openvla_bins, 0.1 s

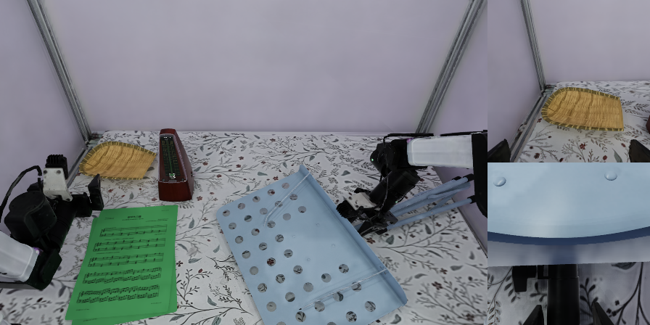R 270 164 799, -52 75 41, -39 -63 67, 40. L -393 40 755, -10 -62 78, 99 0 12, 94. Camera 671, -1 -76 -65

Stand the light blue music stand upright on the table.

128 128 128 128 128 128 107 128 128 128 128 128 128 255
